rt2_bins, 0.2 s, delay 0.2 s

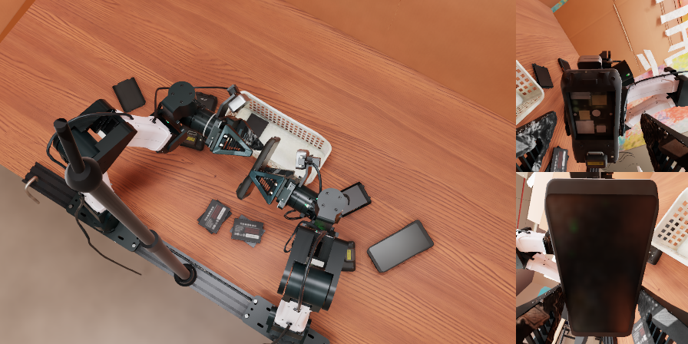R 255 -26 174, 1 100 -1, 46 -2 -89, 70. L 288 15 202, 2 -100 0, -49 -1 87, 92. Camera -54 -205 1394, 24 15 -96, 52 -85 0

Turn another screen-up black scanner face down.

0 128 128 129 129 126 128 124 128 128 128 128 128 128 9
